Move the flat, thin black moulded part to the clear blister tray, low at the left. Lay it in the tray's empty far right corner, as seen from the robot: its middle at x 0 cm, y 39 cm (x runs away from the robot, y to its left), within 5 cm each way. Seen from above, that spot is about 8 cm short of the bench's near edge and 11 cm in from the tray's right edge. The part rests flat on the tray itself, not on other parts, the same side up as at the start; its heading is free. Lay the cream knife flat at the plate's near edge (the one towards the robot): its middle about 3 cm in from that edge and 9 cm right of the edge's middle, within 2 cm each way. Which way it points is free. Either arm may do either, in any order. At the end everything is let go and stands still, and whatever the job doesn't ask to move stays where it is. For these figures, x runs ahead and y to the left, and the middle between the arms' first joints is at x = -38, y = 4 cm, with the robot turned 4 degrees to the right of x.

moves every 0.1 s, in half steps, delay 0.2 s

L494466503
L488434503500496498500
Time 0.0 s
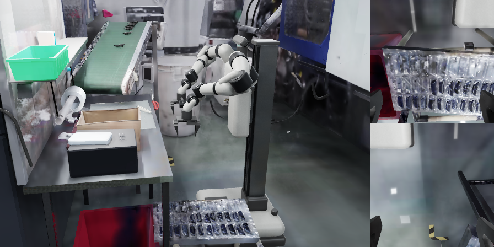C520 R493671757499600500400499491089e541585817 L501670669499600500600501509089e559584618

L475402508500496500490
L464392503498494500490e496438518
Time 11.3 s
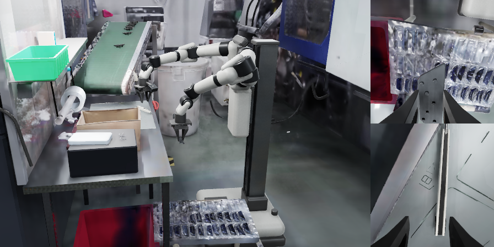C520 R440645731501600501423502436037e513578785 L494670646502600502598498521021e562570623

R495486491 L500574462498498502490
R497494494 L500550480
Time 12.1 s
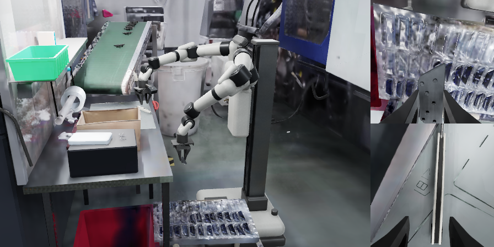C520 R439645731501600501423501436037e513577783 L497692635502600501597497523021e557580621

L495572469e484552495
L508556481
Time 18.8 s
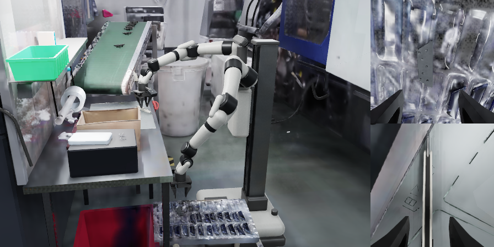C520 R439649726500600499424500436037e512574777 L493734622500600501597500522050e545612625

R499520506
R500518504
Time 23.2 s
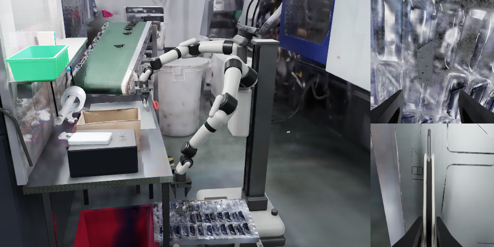C520 R439648739500600500402500483013e515571781 L493734622500600501597500522050e545612625

R500524504500500500525
R498512502502500502525
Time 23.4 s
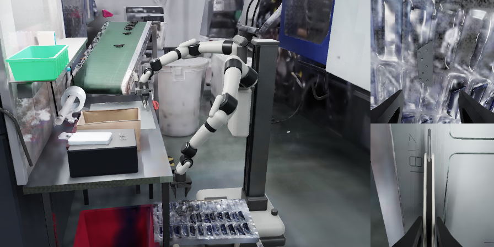C520 R439651741501600500401501484013e514572782 L493734622500600501597500522050e545612625

R498508500502500502521
R498508502
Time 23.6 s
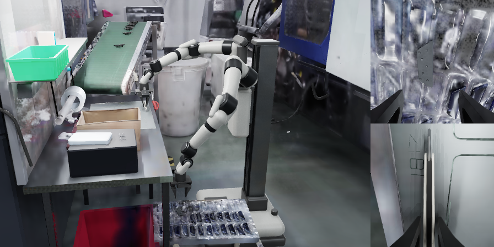C520 R439652741501600500401501483033e514573782 L493734622500600501597500522050e545612625

R498506502
R496506504
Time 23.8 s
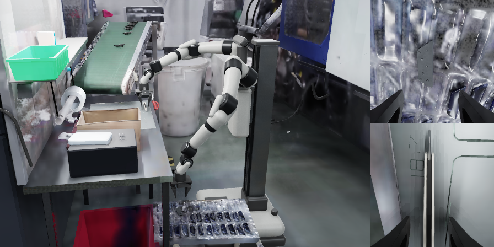C520 R439652741501600500401501483035e514573782 L493734622500600501597500522050e545612625

R498506502
R500498502
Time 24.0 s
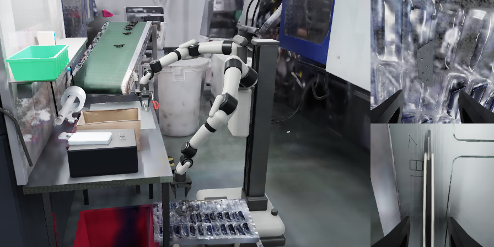C520 R439652741501600500401501483035e514573781 L493734622500600501597500522050e545612625

R500492502
R502480504
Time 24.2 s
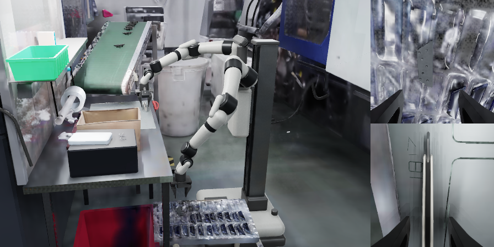C520 R439652741501600500401501483035e514573781 L493734622500600501597500522050e545612625

R504468504
R506450503
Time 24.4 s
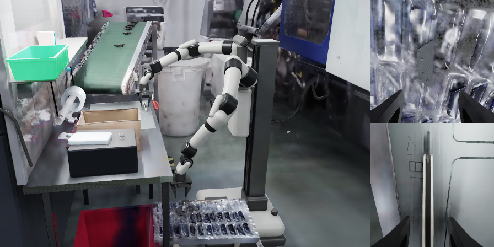C520 R439652741500600500401500483035e514572781 L493734622500600501597500522050e545612625

R508442505
R508430503
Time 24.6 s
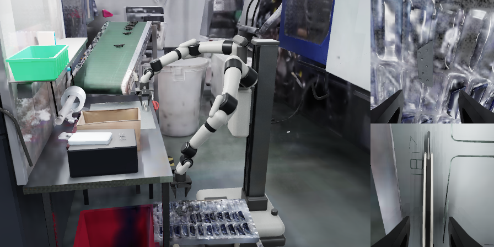C520 R439648741500600500402500483035e515570782 L493734622500600501597500522050e545612625

R510422503
R506444501
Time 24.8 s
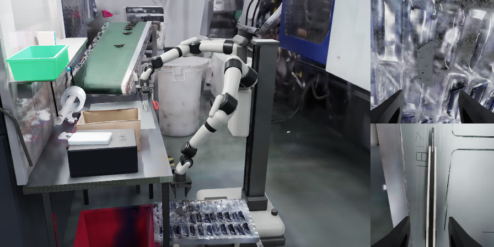C520 R440643741500600501402500483035e517567782 L493734622500600501597500522050e545612625

R502472500
R504496500
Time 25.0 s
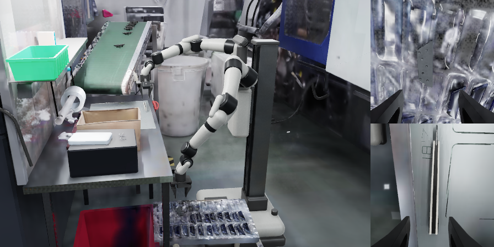C520 R440636741499600501401499483035e518565782 L493734622500600501597500522050e545612625

R506500503
R506500501e499506508
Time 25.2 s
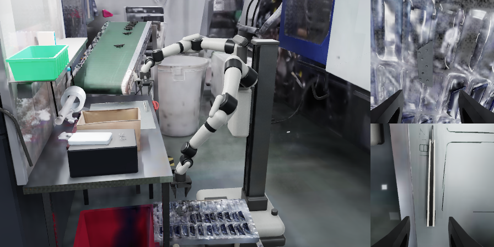C520 R440635741499600500401499483035e519564782 L493734622500600501597500522050e545612625

R506500501
hold
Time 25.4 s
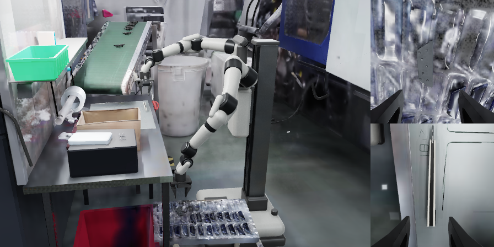C520 R441635741500600500401500483035e519564783 L493734622500600501597500522050e545612625

R500500504
hold
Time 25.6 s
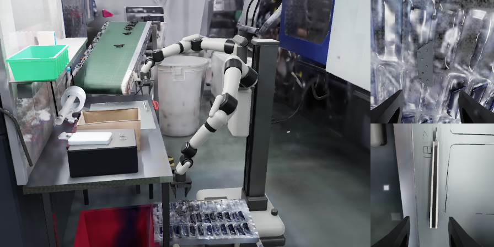C520 R441636741500600500401500483035e518565783 L493734622500600501597500522050e545612625

hold
hold
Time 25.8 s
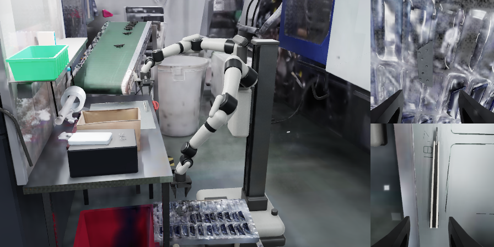C520 R441636741500600500401500483035e518565783 L493734622500600501597500522050e545612625

hold
hold
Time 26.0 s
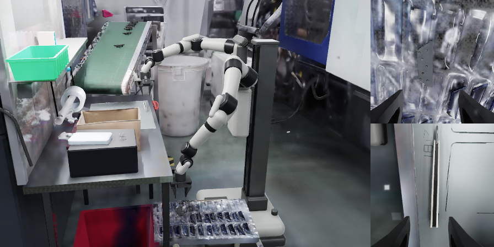C520 R441636741500600500401500483035e518565783 L493734622500600501597500522050e545612625

hold
hold
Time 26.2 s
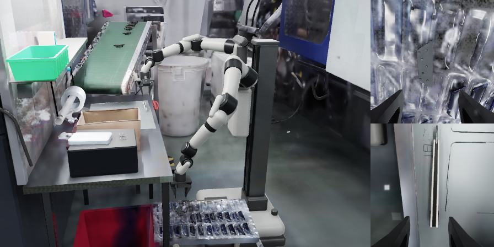C520 R441635741500600500401500483035e518565783 L493734622500600501597500522050e545612625

hold
hold
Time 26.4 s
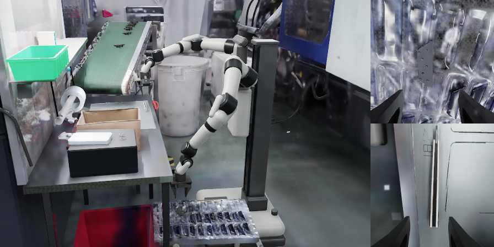C520 R441635741500600500401500483035e518565783 L493734622500600501597500522050e545612625

hold
hold
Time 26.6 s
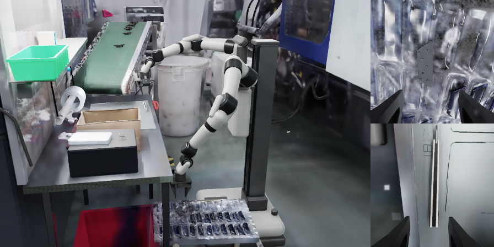C520 R441635741500600500401500483035e518565783 L493734622500600501597500522050e545612625

hold
hold
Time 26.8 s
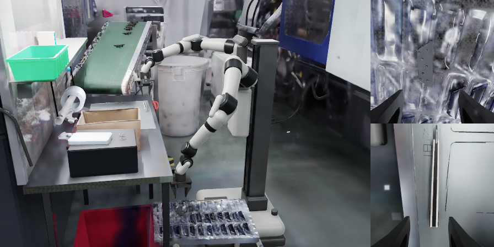C520 R441635741500600500401500483035e518565783 L493734622500600501597500522050e545612625

hold
hold
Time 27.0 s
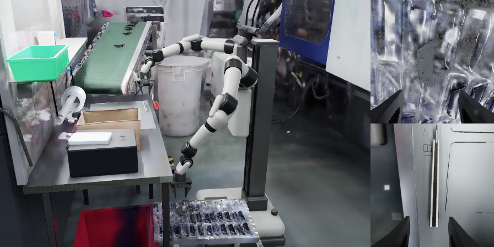C520 R441635741500600500401500483035e518565783 L493734622500600501597500522050e545612625

hold
hold
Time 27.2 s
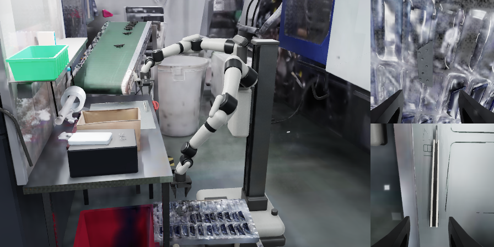C520 R441635741500600500401500483035e518565783 L493734622500600501597500522050e545612625

done
